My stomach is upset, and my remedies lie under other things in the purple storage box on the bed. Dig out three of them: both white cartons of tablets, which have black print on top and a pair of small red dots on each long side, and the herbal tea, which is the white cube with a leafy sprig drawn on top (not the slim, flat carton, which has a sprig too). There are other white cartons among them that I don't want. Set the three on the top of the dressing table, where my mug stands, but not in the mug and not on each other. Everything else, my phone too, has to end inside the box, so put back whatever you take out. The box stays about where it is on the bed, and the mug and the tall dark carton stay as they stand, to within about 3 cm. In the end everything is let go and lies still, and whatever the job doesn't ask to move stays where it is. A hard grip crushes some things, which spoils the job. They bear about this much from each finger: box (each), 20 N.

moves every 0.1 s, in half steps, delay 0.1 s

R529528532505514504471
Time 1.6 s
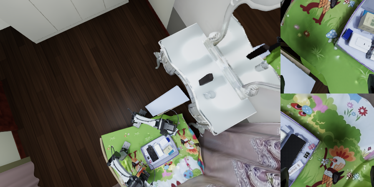C580 R517816119544587477453501412098 L571818225541588477455498411098

R555554565508526509471
R574572584511542510485
R575574578511556510500
R576578571510564508500
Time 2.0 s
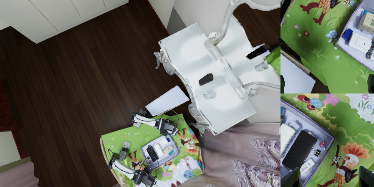C580 R527825132537591480450501413070 L571818225541588477455498411098

R577576570509568507500
R578574572509566507500
R579572574508566505500
R582566570506560499500
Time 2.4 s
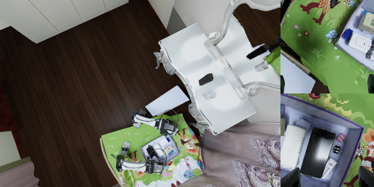C580 R538841146520595477431497428070 L571818225541588477455498411098

R580558566506554494500
R571556555504546491500
R565560550503538489500
R550566537501526490500
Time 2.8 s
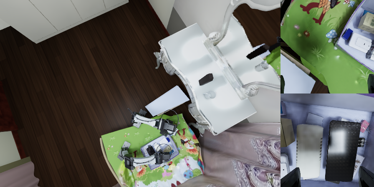C580 R549855158510597476417494445070 L571818225541588477455498411098

R539572526499518491500
R517552513498510497500
R503530505496508500500
R505508501
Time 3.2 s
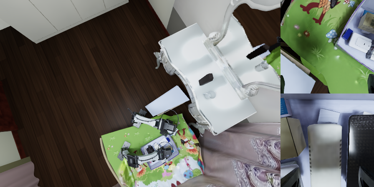C580 R554865162510597476412497452070 L571818225541588477455498411098

R507500500
R507500500
R507502500
R505502501
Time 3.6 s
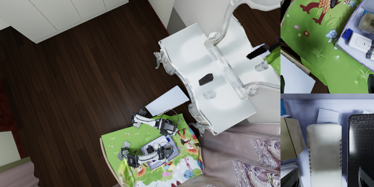C580 R554866162511596475412498453070 L571818225541588477455498411098

hold
hold
hold
hold
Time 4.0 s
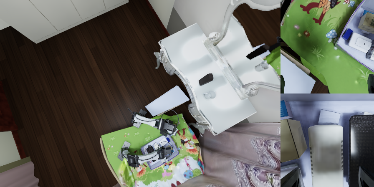C580 R554866162511596474411498454070 L571818225541588477455498411098

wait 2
R501522506503496501500
R503542512
R497554511
R493554509
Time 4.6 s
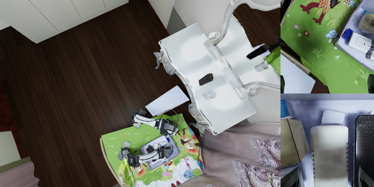C580 R555870162513596474411499453070 L571818225541588477455498411098

R493550504
R495546503
R495534503
R495522503
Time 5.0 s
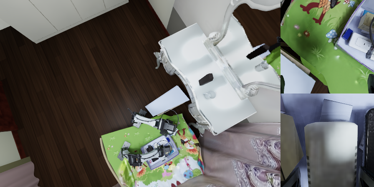C580 R555878163512596474412498453070 L571818225541588477455498411098

R498510504501498502495
R499504503501498502495
R499502503501498502495
R499502503503498501495
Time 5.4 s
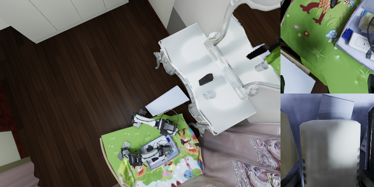C580 R555880163511596474412498453065 L571818225541588477455498411098

R499500503502498499495
R499500503502498499495
R498498501503498501495
R501496502502498499495
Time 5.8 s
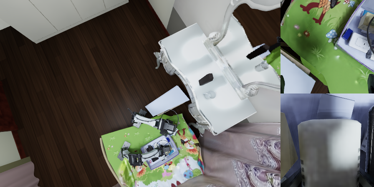C580 R554881163511596474412497453059 L571818225541588477455498411098

R501496502502498499495
R501496502502498499495
R501496502502500499495
R501496502502500499495
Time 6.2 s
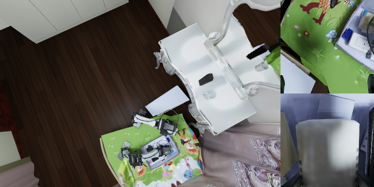C580 R554881163511596474412497453053 L571818225541588477455498411098

R501496502502500499495
R501496502502500499495
R501496502502500499508
R501496502
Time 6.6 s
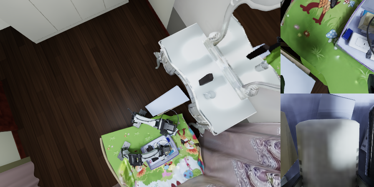C580 R554881163511596474412497452052 L571818225541588477455498411098

R501496502
R501496502
R501496502
hold
hold
R502496499
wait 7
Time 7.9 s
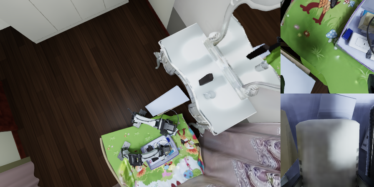C580 R554881163511596475412498452053 L571818225541588477455498411098

hold
R502468499 L500500500500500500495
R502440499 L500500500500500500495
R501408495 L500500500500500500495
R505388490499500491500 L500500500500500500495
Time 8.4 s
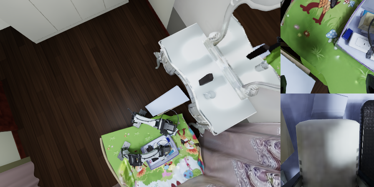C580 R553877164508597475412495452053 L571818225541588477455498411093

R490392471498500492500 L500500500500500500495
R476404456498500492500 L500500500500500500495
R449428430497502495500 L486528462510508508495
R433444416 L472554426520516518495
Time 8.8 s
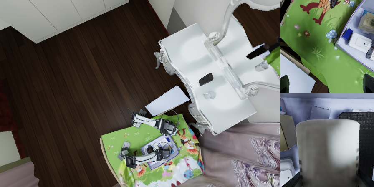C580 R549861160511596476412498452053 L570818225540589477454498411086

R407466404 L463576401529520525495
R395486400497496507500 L466586404533514527495
R391496400496494509500 L467584406534512526495
R392496402498492508500 L466582408535510523495
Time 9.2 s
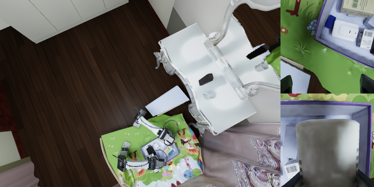C580 R535852144514596476411502455053 L563830207524596484439502421079

R393494403498490508500 L468578405534512522495
R394494405498488508500 L472568403530512519495
R393496408499486510500 L478562406523510514495
R393498408502486511500 L480562412519510512495
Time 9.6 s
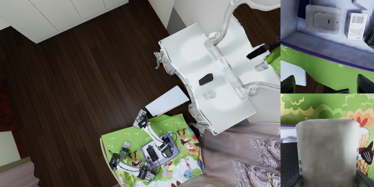C580 R517849126515595474409503458053 L556845190507600504429508430072

R429504445503484510500 L483566426514506508495
R468512482503482510500 L486568434510504505495
R492518507505484509500 L492572451503500501495
R495518508505492509500 L495576461499498498495
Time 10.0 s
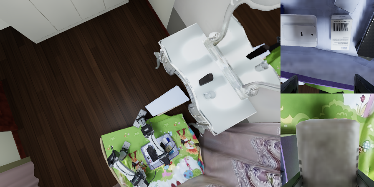C580 R506847116514595473411501455053 L552858179501599513424509436065

R494516506504496507500 L493554485503496501495
R495514503504498507500 L493532497504496502495
R495512503503500505500 L496512498503496501495
R498510501 L498506497500498500495
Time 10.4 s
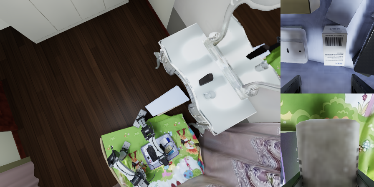C580 R506847117514596475412500452053 L552866176501599513424509436058

R498508501 L498506497
R499506498 L498506497
R501504497 L498506497
R501504497 L497504499
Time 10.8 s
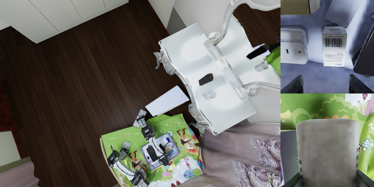C580 R506848117513596475412499452053 L552866176501599513424509435054

R502502499 L499504498
hold
hold
hold
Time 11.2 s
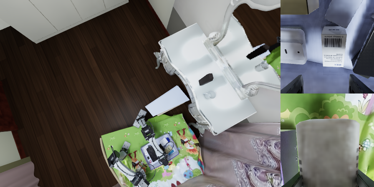C580 R506849117512596476412499452053 L552866176501599513424510435054

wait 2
L497530495500500500495
L493562488500500500495
L488580496
L489578502507500503500
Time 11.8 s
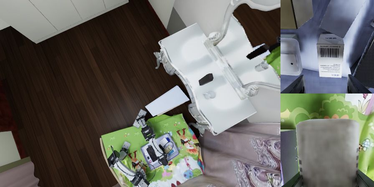C580 R506849117512596476412499452053 L552872173502599511424509435050

L494566506
L497558507
L495542508
L497528507
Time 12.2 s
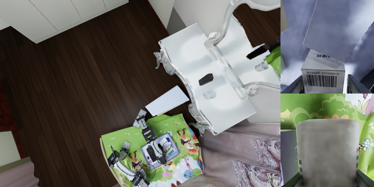C580 R506849117512596476412499452053 L551884173502599513424510436050

L499512505501498502495
L499506505501498502495
L499504505501498502495
L499504505503498501495
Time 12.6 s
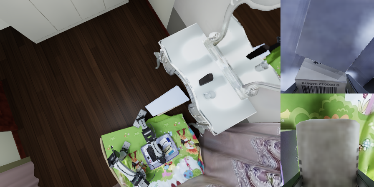C580 R506849117512596476412499452053 L551886173502599513424510436045

L500504507503498501495
L500504507503500501495
L499504505501500502495
L500502504501500502495
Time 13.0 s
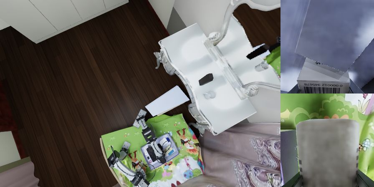C580 R506849117512596476412499452053 L550886174502599513424510435038

L498502504501500502495
L498502504500500500495
L499502503502500499495
L499502503
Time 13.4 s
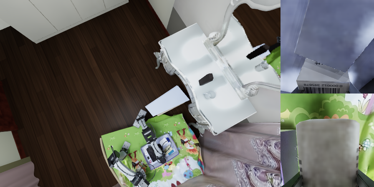C580 R506849117512596476412499452053 L550886174501599513424510435034

hold
L499502503501500502508
L500502504
L499502503
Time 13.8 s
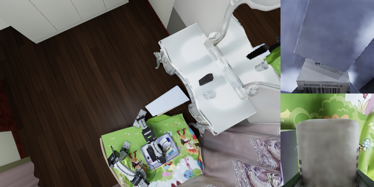C580 R506849117512596476412499452053 L550886174501599513424510435033

hold
R493542504 L499470503
R485584507 L498438504499500498500
R479614512 L500394500491500493500
R479610515 L512356481475500485500
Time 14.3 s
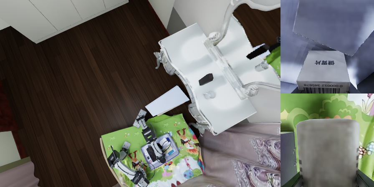C580 R506857117513596475412499452053 L548885178498598519424511436033

R485600509 L527326479461498477500
R486598508 L536314483452494471500
R488592507 L558326500450488467500
R486590508 L578340516451482464500
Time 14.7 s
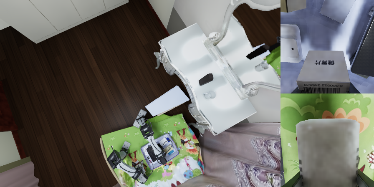C580 R505874117514596474412500452053 L550865177505600506426508434033

R485580509506498506500 L608360533450476460500
R483570510506498506500 L628374537447474455500
R486560508 L643386547451472450500
R486556508 L638404562459472452500
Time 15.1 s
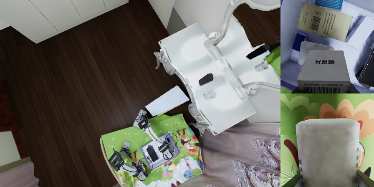C580 R505885117514596475412500453053 L568847181525595483439502421033

R487542510 L636420567468474454500
R486526508 L634426571470474455500
R488514507502498503520 L632426575475476454500
R490512506501498502520 L629426579478478452500
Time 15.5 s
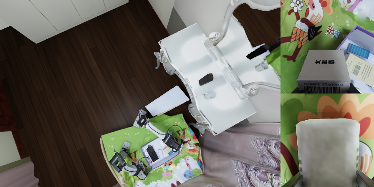C580 R504890118513596476412500453057 L594839190552581473456498410033

R490512506501498502511 L624428582481480453500
R490512506 L622436586485480455500
R491464505 L621448588490480460500
R497414502 L622462590493480462500
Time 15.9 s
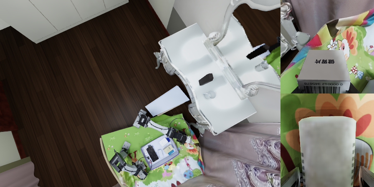C580 R503891119511597477412499453071 L618829204576560474471496404033

R513366494495498496500 L622474597495480465500
R537336480487500487500 L618472602497482464500
R547350500493500488526 L613468607499482463500
R554368519498500492526 L613458610501482462500
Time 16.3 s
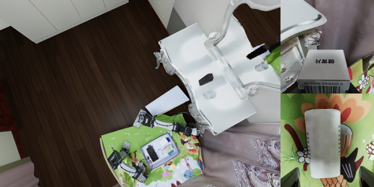C580 R502873121507598481412497452078 L639828220589543484485496401033

R572396550504502495513 L612450612502482461500
R585416568509506499500 L611438615503482458500
R598446588515508505500 L606440606504484460500
R608460601518512506500 L605448598504486465500
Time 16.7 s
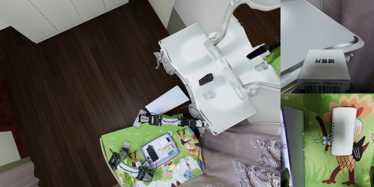C580 R512857130506599485415497447097 L658829239596527496497496400033

R606476602518514503500 L603464574506490471500
R598488597518516503500 L600474557506494475500
R581506584516516504500 L592484536506498480500
R571522576514514503500 L584490524506500482500
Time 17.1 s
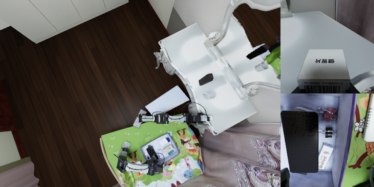C580 R529856145500600494415497447097 L676833251598517503504497400033

R550548556510512501500 L568496515506500487500
R536566541505510497500 L556512515505500492500
R517550525502508499500 L534510514504500495500
R494532518501506506500 L517508513
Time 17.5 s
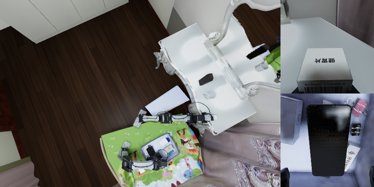C580 R537864153501600499413500451097 L686834252599511503504497400033

R496510509 L508508514
R500504507 L508508514
R500504507 L508508514
R500504507 L508508514
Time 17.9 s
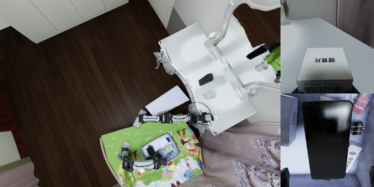C580 R537866154499600499412499452097 L687835252599510503504497400033

R500504507 L506508510
R498504504 L503506510
L502506511
L501504509
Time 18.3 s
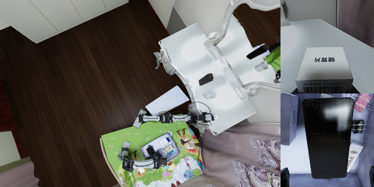C580 R537866155499600499412498453097 L688835252600509503503498400033

L500504507
L500504507
L500504507
R501526502 L501504506501498502523
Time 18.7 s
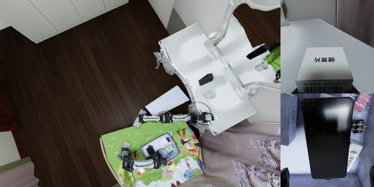C580 R537866155499600499412498453097 L688835252600509502502498400033

R503552501 L500504504501500502523
R496564500 L500492500501500497512
R493560500 L498492497
R494552501 L499492494
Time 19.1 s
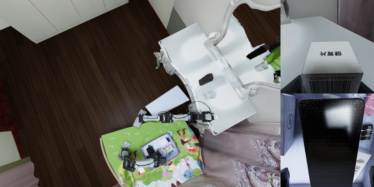C580 R537874155500600499412499453097 L688837254599511503503500400055

R496550500 L499492494
R496536500 L499492494
R496522500 L499494494
R497508499 L499494494
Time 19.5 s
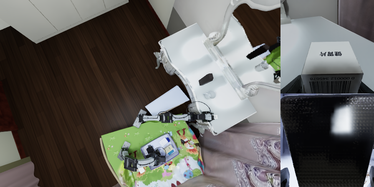C580 R537882155499600499412498453097 L688837254599511503503500400055

L499494494
L499494494
L499494494
L499494494
